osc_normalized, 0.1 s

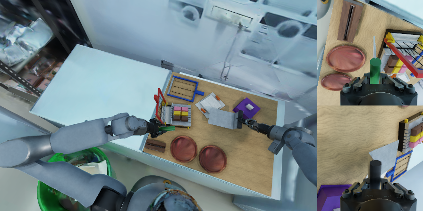R 568 -264 141, 40 63 -67, -5 74 67, 24. L 368 108 187, 37 -51 -78, 90 41 17, 22. Camera 104 57 1068, 39 14 -91, 33 -95 0

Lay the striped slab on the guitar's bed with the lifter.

[0.000, 0.000, 0.000, 0.000, 0.000, 0.000, 0.99, -0.073, 0.034, -0.028, -0.003, 0.035, -0.103, 1.00]
